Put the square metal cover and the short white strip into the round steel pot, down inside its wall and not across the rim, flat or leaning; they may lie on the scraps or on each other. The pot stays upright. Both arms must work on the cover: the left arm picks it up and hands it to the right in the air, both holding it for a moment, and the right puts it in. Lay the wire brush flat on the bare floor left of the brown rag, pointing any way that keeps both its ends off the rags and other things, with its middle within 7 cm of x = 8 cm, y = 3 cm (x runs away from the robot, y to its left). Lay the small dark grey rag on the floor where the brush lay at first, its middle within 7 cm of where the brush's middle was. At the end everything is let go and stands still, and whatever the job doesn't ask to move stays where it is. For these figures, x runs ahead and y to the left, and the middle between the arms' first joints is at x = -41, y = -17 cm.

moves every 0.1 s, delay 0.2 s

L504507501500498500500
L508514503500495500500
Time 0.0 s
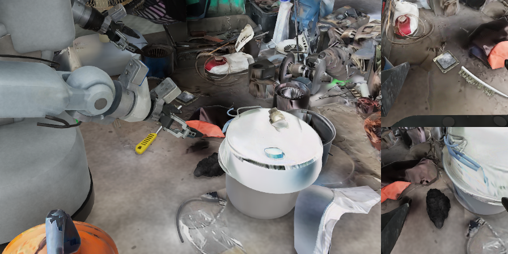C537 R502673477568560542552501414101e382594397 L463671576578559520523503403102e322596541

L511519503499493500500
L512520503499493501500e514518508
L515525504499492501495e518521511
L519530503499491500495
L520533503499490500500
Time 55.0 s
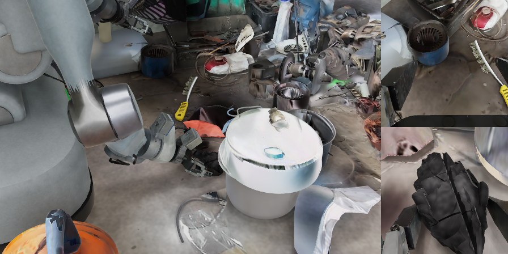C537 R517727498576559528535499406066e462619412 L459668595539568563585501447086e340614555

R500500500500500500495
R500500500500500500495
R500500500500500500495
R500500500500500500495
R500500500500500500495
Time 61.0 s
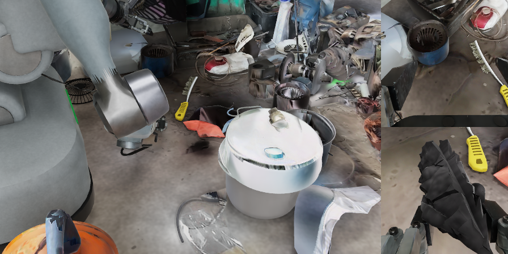C537 R474720542513558580599500484043e473615415 L459668595539568563585501447086e340614555

R502516508
R501510501
R501506498500500500540
R498502500500500500540
R498502500500500500540
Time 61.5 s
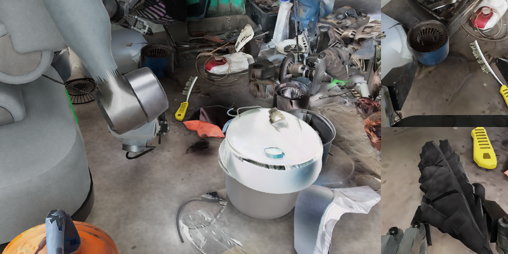C537 R476726545514559580599499484064e472618421 L459668595539568563585501447086e340614555

R498501500500500501528
R498501500500500501517
R499501500500500500507
hold
hold
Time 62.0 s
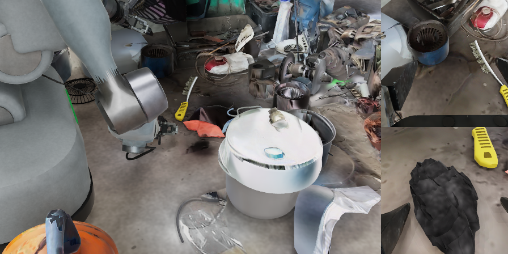C537 R475726545513559580599499484101e473617420 L459668595539568563585501447086e340614555

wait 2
R500477498
R501455496
R502440500e506480467
R501437503e503481469
R500460503
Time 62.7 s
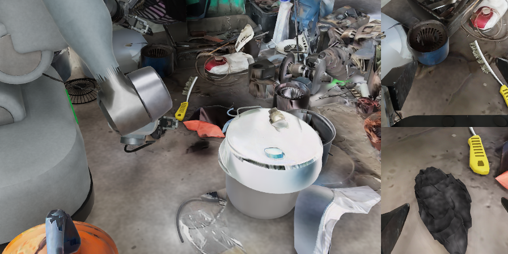C537 R476714543514560579599499484101e475613414 L459668595539568563585501447086e340614555

R499484503
R501497501
R502499500
R502499500
hold
